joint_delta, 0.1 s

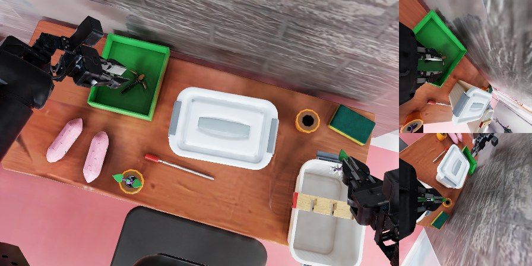R joints 33 -48 -19 -145 -53 55 0, 352 -245 257, 65 39 -65, 50 -86 -2, 6. L joints -13 43 -19 -80 11 32 -65, 447 302 103, 20 -66 -72, -80 -53 26, 30. Camera 203 27 1049, 17 5 -99, 27 -96 0

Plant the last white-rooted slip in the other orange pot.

R308410689651576415642494 L500500500500500500500501
